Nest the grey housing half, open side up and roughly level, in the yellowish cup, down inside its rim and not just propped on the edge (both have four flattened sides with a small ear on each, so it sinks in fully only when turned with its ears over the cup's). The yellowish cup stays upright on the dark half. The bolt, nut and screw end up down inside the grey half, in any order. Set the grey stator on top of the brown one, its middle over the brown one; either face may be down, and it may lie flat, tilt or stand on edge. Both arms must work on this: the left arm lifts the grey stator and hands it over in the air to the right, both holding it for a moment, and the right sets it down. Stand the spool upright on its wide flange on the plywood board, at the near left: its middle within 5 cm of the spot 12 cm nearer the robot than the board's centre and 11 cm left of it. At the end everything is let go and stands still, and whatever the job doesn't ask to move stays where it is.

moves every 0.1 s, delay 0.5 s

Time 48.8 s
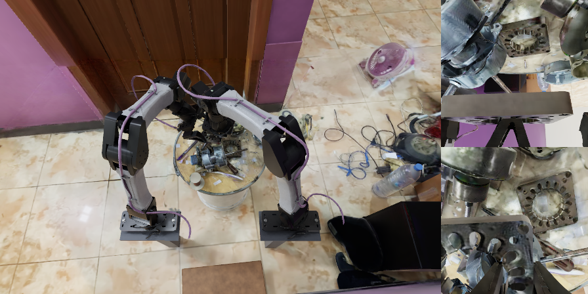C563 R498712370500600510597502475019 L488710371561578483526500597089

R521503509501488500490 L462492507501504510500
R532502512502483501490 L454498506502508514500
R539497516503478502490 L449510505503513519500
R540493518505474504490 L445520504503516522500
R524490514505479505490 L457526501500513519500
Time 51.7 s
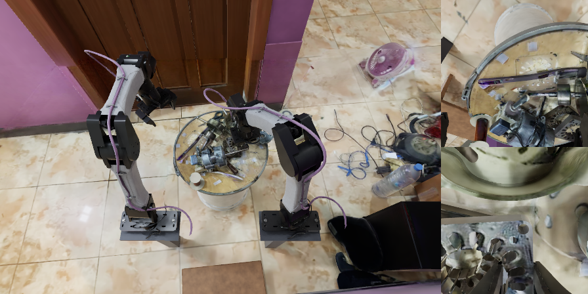C563 R519735376497599511596499527019 L445704382517599497569491572089

R495509499500502503490 L496508501498500503500
R495508499500502503490 L498505499
R495507499499502503490 L499504499
R495506499499502503490 L499504499
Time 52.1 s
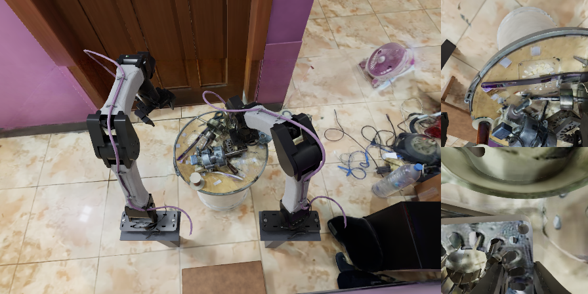C563 R519737375497599511596500527019 L443705383514599496569493572089

R494505500499502503490 L499504499
R494505500500502503490 L499504499
R494505500 L499504499
R494505500 L500504499
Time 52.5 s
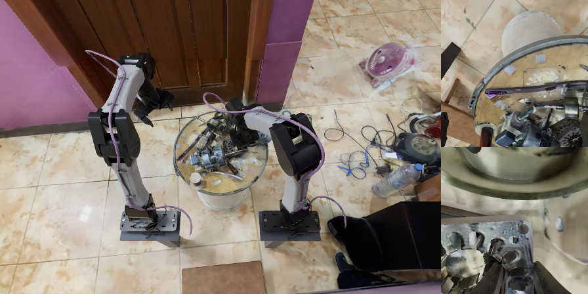C563 R519738375497599511596500527019 L442707383512599495569495572089

R495505499 L500503499
R495505499 L500503499
R496505499 L500502498
R496505499 L500502498
R496504499 L500502498
R496504498
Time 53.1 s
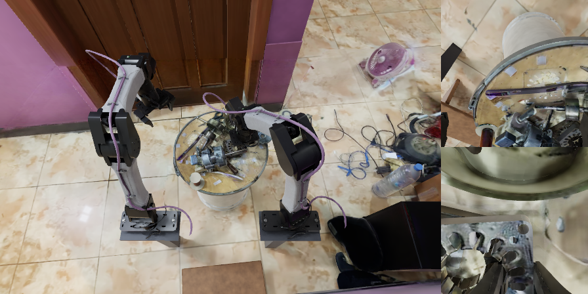C563 R518738375497599512596500527019 L442707383511599495569496572089

R496505498
R496504498
R497505498
R497505498
R497504498
R496504499
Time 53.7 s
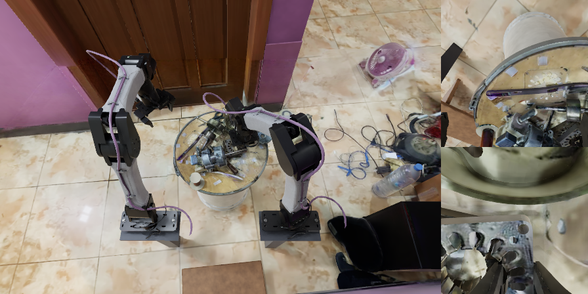C563 R518739375497599512597500526019 L441707383511599494569496572089

R496504499
R496504499499500502514
R496504499499500502513
R496504499499500502512
R497504498
R498504498
R499504498
R499500497
